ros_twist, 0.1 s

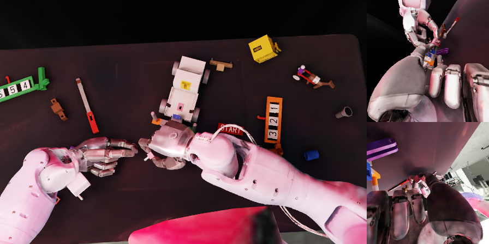R 337 98 94, -8 43 -90, -88 -45 -13, 13, tips -47 -78 196, -45 -99 196, -28 -75 101, -8 -76 93, 11 -84 84. L 349 148 87, -24 -97 7, 26 -13 -96, 32, tips -49 74 196, -47 116 195, -28 79 97, -7 80 91, 12 87 82. Camera 240 24 946, 20 -2 -98, -11 -99 0

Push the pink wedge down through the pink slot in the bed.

right_twist: {linear: {x: 0.008, y: 0.006, z: -0.001}, angular: {x: 0.00, y: 0.00, z: 0.00}}
right_gripper: {position: 0.000}
right_thumb: {thumb_x: 0.000, thumb_y: 0.000, thumb_z: 0.000}
right_index: {index_x: 0.000, index_y: 0.000, index_z: 0.000}
right_middle: {middle_x: 0.000, middle_y: 0.000, middle_z: 0.000}
right_ring: {ring_x: 0.000, ring_y: 0.000, ring_z: 0.000}
right_little: {little_x: 0.000, little_y: 0.000, little_z: 0.000}
left_twist: {linear: {x: 0.000, y: -0.004, z: 0.002}, angular: {x: -0.02, y: 0.02, z: 0.02}}
left_gripper: {position: 0.035}
left_thumb: {thumb_x: 0.000, thumb_y: 0.000, thumb_z: 0.000}
left_index: {index_x: 0.000, index_y: 0.000, index_z: 0.000}
left_middle: {middle_x: 0.000, middle_y: 0.000, middle_z: 0.000}
left_ring: {ring_x: 0.000, ring_y: 0.000, ring_z: 0.000}
left_little: {little_x: 0.000, little_y: 0.000, little_z: 0.000}
